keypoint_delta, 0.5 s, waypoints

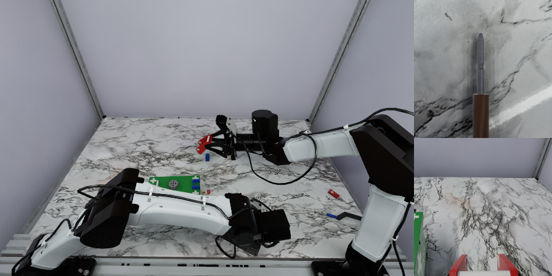R 14 447 506, -96 19 20, 18 -10 98, 37. L 117 616 274, 17 91 36, 87 3 -49, 9. Camera 643, 1 65 76, 100 -1 0

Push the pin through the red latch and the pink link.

R500500500507496536493504464 L463417525508496501525499493
